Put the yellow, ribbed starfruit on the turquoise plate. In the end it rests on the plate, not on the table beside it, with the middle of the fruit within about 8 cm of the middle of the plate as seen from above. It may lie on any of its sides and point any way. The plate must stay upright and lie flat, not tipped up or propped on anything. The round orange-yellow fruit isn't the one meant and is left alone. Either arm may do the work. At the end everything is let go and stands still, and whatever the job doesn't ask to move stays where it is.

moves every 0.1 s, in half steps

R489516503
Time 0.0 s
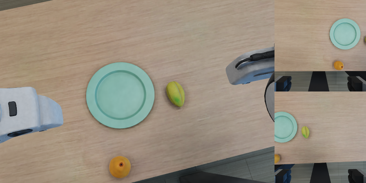C575 R566626294501600497598500521077e592540183 L443628263501600498597499524078e470540153

R480534507500496500500
R465558510
R454580510498494500500
R448596510496494501500
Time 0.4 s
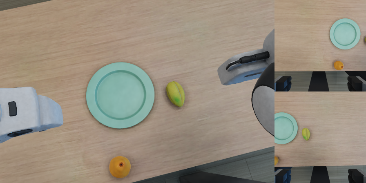C575 R562632296501600500597499524077e591539187 L443628263501600498597499524078e470540153

R446602510496494501500
R448602510496496501500
R451600509496496501500
R451600509
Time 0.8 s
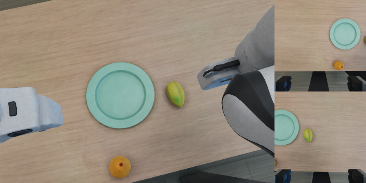C575 R556645298501600500596499528077e587535200 L443628263501600498597499524078e470540153

R453598507495498503500
R453600505495498503500
R455600506496496501500
R458602504
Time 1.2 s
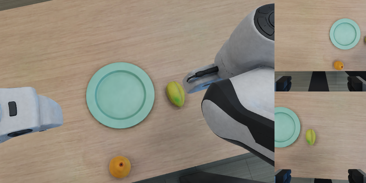C575 R550657299501600500595499531077e583534214 L443628263501600498597499524078e470540153

R457602506498498501500
R459602507498496501500
R459600509
R460602511496496499500
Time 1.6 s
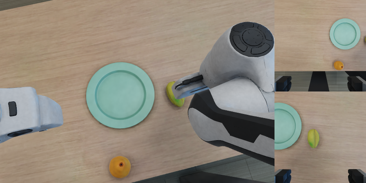C575 R546669300500600501594500533077e578535227 L443628263501600498597499524078e470540153

R462602513
R464604514496494499500
R464606514498494500500
R468602513498494500500
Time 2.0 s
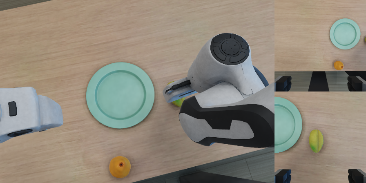C575 R541683301499600500593501536077e571540244 L443628263501600498597499524078e470540153

R472592512
R479580511
R487556509499498498500
R490546508
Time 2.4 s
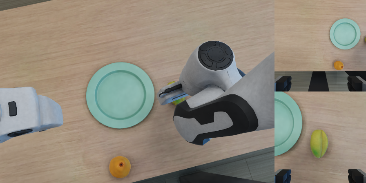C575 R538693302499600499593501538077e566546254 L443628263501600498597499524078e470540153

R492540506
R492536506500498498500
R493536504
R495536505
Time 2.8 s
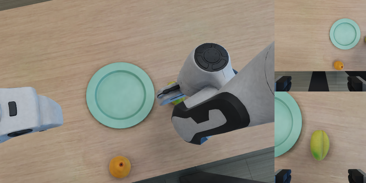C575 R537697302499600499592501539077e564549258 L443628263501600498597499524078e470540153

R495536505
R495536503
R495534503500498498500
R495528503
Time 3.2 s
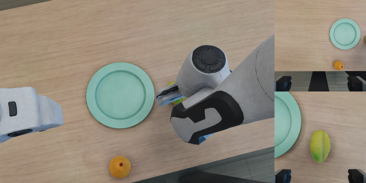C575 R537700302499600499592501539077e563551260 L443628263501600498597499524078e470540153

R497522503
R497516503
R500512502
R500512502
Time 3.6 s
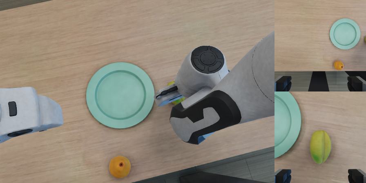C575 R536701303499600499592501540077e562552261 L443628263501600498597499524078e470540153

R500512502
R498512501
R498510501
R498506500
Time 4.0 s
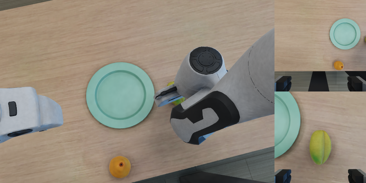C575 R536702303500600499592500540077e561552262 L443628263501600498597499524078e470540153

hold
hold
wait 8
R495516511
R492536523500504500500
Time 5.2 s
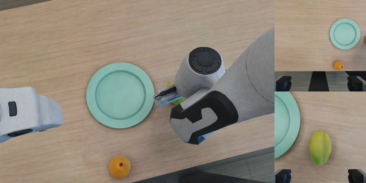C575 R536702303500600500592500539077e560554263 L443628263501600498597499524078e470540153

R489562530
R489584530500506500500
R490578522
R490580516
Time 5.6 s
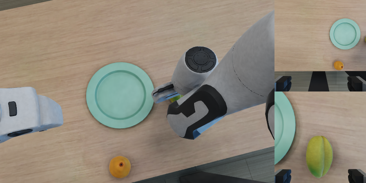C575 R535710307500600500593500537077e558559268 L443628263501600498597499524078e470540153

R491572512
R493562511
R494554509
R496546507
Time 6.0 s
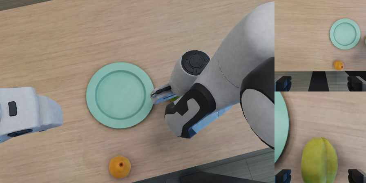C575 R535718308500600500593500537077e555566273 L443628263501600498597499524078e470540153

R496538507
R497534505
R497532505
R497532503
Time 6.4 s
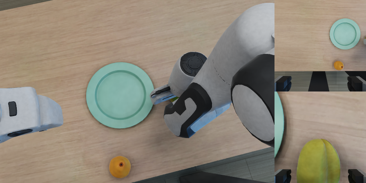C575 R534721308500600500593500537077e554569275 L443628263501600498597499524078e470540153

R497530503
R497526503
R497522503
R497518503
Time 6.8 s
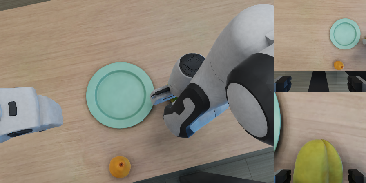C575 R534723308500600500593500537077e553571276 L443628263501600498597499524078e470540153

R497514503500502500495
R498514501500502500495
R498512501500502500490
R498512501500502500490
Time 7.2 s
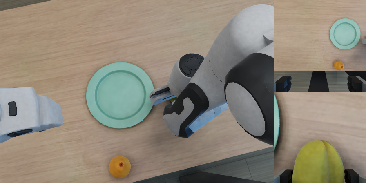C575 R534724308500600500593500537062e553572277 L443628263501600498597499524078e470540153

R498510501500502500490
R498506500500502500490
R500502500500502500490
R500500500500502500490
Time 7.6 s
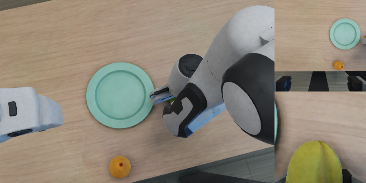C575 R534725309500600500593500536052e552573277 L443628263501600498597499524078e470540153

R500500498500500500490
R500500498500500500495
R500500498500500500495
R500500498500498500495
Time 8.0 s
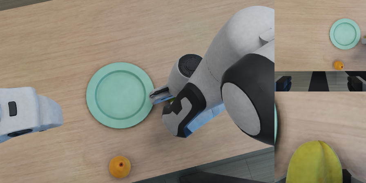C575 R534725309500600500593500536051e552573277 L443628263501600498597499524078e470540153

R500500498500498500505
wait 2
R498482500
R494462499
R476442498
R459424498
R442418494
R429418489
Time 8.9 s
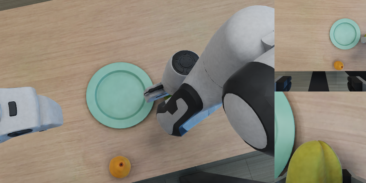C575 R528719310499600501593500538051e550569273 L443628263501600498597499524078e470540153

R421430487
R419442486
R416458490
R415468496496504499500
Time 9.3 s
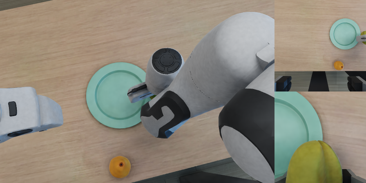C575 R516713308499600501592500538051e547565267 L443628263501600498597499524078e470540153

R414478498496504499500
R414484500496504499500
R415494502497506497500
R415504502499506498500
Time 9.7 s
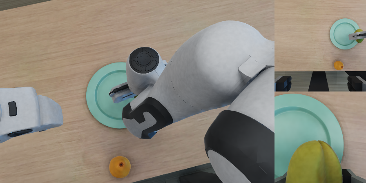C575 R502711307499600500592501538051e542565264 L443628263501600498597499524078e470540153

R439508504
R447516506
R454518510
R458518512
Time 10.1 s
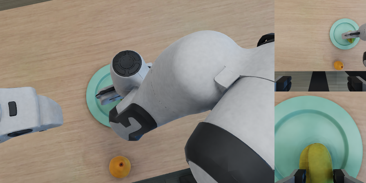C575 R492713306499600501593501538041e537569263 L443628263501600498597499524078e470540153

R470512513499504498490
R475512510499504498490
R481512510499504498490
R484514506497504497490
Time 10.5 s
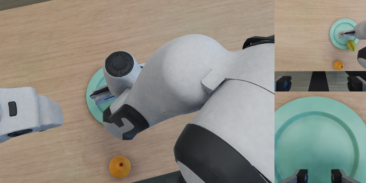C575 R489715306499600501592501538031e535572263 L443628263501600498597499524078e470540153

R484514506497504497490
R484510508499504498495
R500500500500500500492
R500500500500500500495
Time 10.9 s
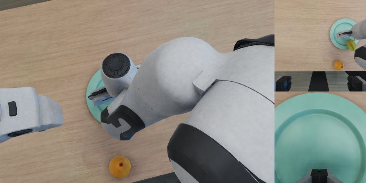C575 R487719306499600500592501539002e533574264 L443628263501600498597499524078e470540153

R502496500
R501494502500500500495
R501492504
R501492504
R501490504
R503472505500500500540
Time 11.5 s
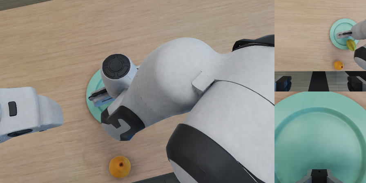C575 R487719306500600500592500539004e533574264 L443628263501600498597499524078e470540153

R503454503500500500540
R507430496500498500540
R516410485500498500540
R531402464499488498531
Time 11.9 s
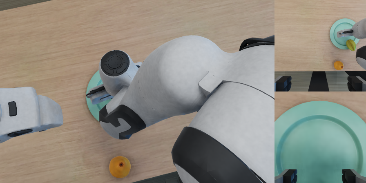C575 R486713307498600501592501539069e535571262 L443628263501600498597499524078e470540153

R541402448499478498517
R554414431497470497500
R560424422497466495500
R564442423497468495500
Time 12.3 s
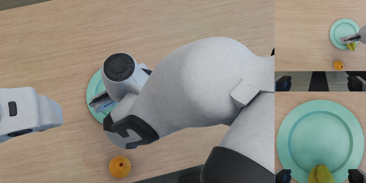C575 R490704299499600500586501550077e540561257 L443628263501600498597499524078e470540153

R560454430499470498500
R555462441500474498500
R543470459500482500500
R537476466500484500500
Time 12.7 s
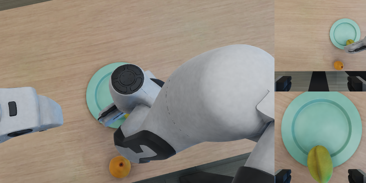C575 R495701292500600500581500559077e543556254 L443628263501600498597499524078e470540153

R532478471500486500500
R529480472500486500500
R529480474500486500500
R528480476502488500500
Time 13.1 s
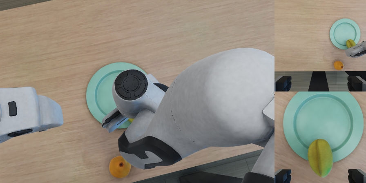C575 R497700288500600499578500563077e544555253 L443628263501600498597499524078e470540153

R528478476501488502500
R528478476502488500500
R526478479500490500500
R522478485500492500500
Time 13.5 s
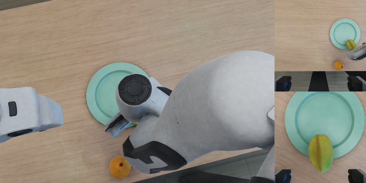C575 R499700286500600500576500565077e544554252 L443628263501600498597499524078e470540153

R517480488500494500500
R516480492
R516482492
R516482494
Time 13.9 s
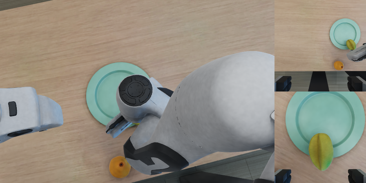C575 R499700285500600500575500567077e545553251 L443628263501600498597499524078e470540153

R514482493
R511486497
R507492498
hold
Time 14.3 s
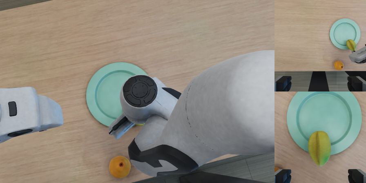C575 R501697285500600500574500567077e548551251 L443628263501600498597499524078e470540153

hold
R498506500
R498506501
R498506501
R498506501
R498506501
R498504501
R498504501
R495504503
R487524511500498500500
R481546520
R475570527500494500500
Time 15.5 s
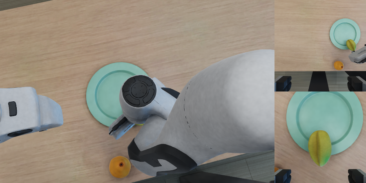C575 R501698284500600499574500568077e547552251 L443628263501600498597499524078e470540153

R472586530501494502500
R477574527
R482570522
R485560519
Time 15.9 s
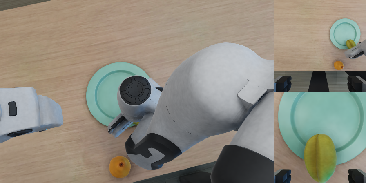C575 R499710287500600498572501569077e541561258 L443628263501600498597499524078e470540153

R486550517
R486542515
R488530514
R489524512
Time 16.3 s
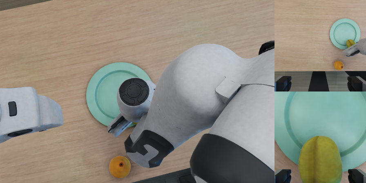C575 R498715288500600498572501569077e538566261 L443628263501600498597499524078e470540153

R491522512
R491522512
R491522512
R491524510
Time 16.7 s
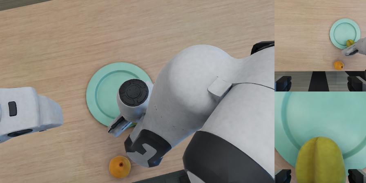C575 R498718288500600498572501569077e536568261 L443628263501600498597499524078e470540153

R493522511
R493518511
R493514511
R491510510
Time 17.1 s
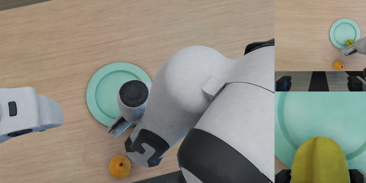C575 R498720288500600498572501569077e535570262 L443628263501600498597499524078e470540153

R491506510504498501495
R491504510504498501495
R493504511504498501490
R493504511504498501490
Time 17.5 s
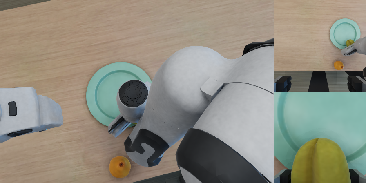C575 R498720288500600498572501570062e535570262 L443628263501600498597499524078e470540153

R496504509504498501490
R497504505504500501490
R498502501502500500490
R500502500500500500490
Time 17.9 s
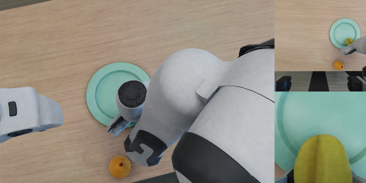C575 R497721289500600500571500570052e534571262 L443628263501600498597499524078e470540153

R500500498500500500490
R502500499500502500495
R502500499500502500495
R502500499500502500495
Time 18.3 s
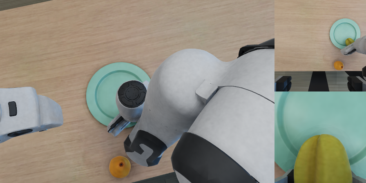C575 R497721289500600500571500570051e534571262 L443628263501600498597499524078e470540153

R502500499500502500505
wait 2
R500482502
R497464503
R487444519
R477426536
R466428554
R457436566
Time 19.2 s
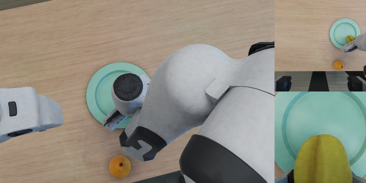C575 R494716293500600501571499570051e535568261 L443628263501600498597499524078e470540153

R467456550
R470480546
R472496538
R472506538494496501500
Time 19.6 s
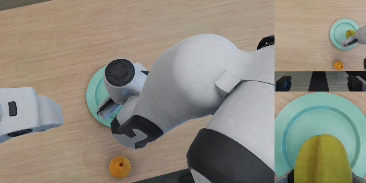C575 R490712301500600502572499569051e537567262 L443628263501600498597499524078e470540153

R474508529494496501500
R478516523494498501500
R483518519
R484518515
